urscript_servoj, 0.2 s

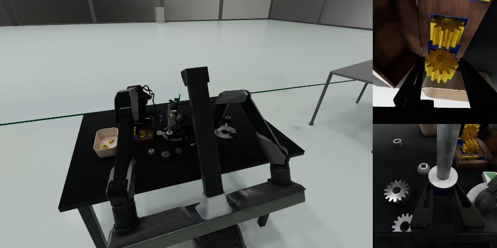R joints 47 114 -54 -51 20 -31, 321 82 80, 25 92 -30, 97 -26 2, 22. L joints -21 123 -135 72 23 81, 456 245 64, 14 22 -96, -98 15 -11, 50. Camera -512 246 680, 81 -25 -53, -29 -96 0
servoj([0.8248, 1.9848, -0.9413, -0.8921, 0.3551, -0.5442]) # right
rq_move(195) # right
servoj([-0.3600, 2.1397, -2.3540, 1.2619, 0.4061, 1.4118]) # left
rq_move(120) # left

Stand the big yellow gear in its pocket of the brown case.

rq_move(255) # right
servoj([-0.3578, 2.1128, -2.2433, 1.1710, 0.4044, 1.4130]) # left
rq_move(150) # left
